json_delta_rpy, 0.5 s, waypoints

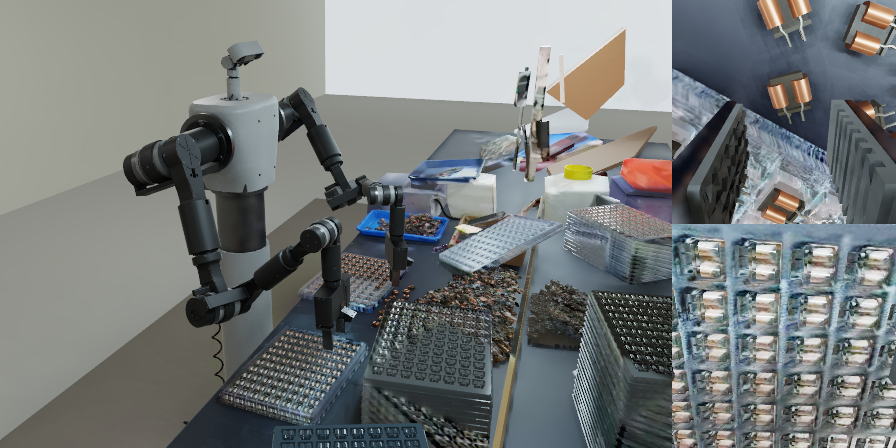R 490 -439 97, 4 -1 -100, 0 -100 1, 80. L 524 20 51, -1 0 -100, 44 -90 0, 29. Camera 945 -1677 874, -32 88 -34, 94 34 0

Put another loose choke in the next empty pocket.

{"left": {"position": {"x": 11.1, "y": 7.1, "z": -4.0}, "rotation": {"roll": 0.2, "pitch": -0.4, "yaw": 10.1}, "grip": 0.34}}
